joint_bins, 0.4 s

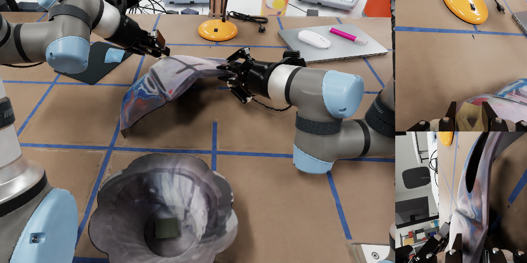R joints 99 -45 134 -245 -57 84, 507 -15 87, 67 66 -34, -33 -15 -93, 22. L joints -82 -119 -122 -5 49 12, 618 158 70, 43 -59 -68, -35 -80 48, 30. Camera -68 11 481, 68 5 -73, 6 -100 -1

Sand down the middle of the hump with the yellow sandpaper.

128 128 128 128 128 128 1 126 134 124 127 129 125 0
